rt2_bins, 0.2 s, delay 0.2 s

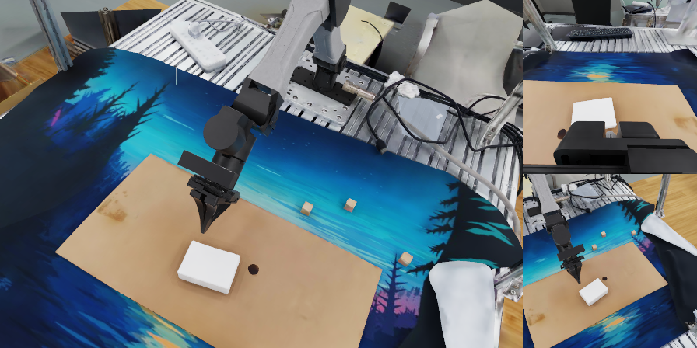R 586 -4 61, 81 5 -58, 6 -100 1, 0. Camera 855 199 680, -57 -23 -79, -49 86 10

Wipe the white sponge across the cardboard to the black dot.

0 128 128 128 128 128 128 255
